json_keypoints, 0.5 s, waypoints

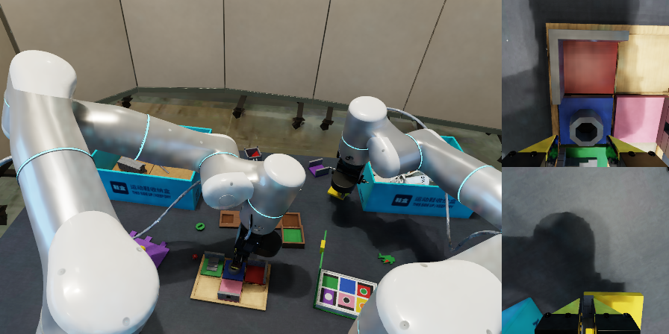R 875 -293 72, 11 -7 -99, 47 88 -1, 10. L 576 53 62, 1 24 -97, -100 9 1, 43. Camera 15 -3 911, 75 3 -66, 7 -100 4
{"right": {"points": [861.8, -284.9, 191.4, 867.8, -306.0, 72.5, 881.8, -279.6, 72.3]}, "left": {"points": [574.6, 24.7, 178.1, 545.0, 56.0, 61.8, 607.5, 50.6, 61.4]}}

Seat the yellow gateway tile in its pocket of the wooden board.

{"right": {"points": [795.1, -239.7, 262.9, 804.8, -255.2, 143.9, 812.7, -236.9, 143.8]}, "left": {"points": [658.7, 114.9, 209.1, 628.2, 128.5, 89.7, 690.6, 126.2, 89.8]}}
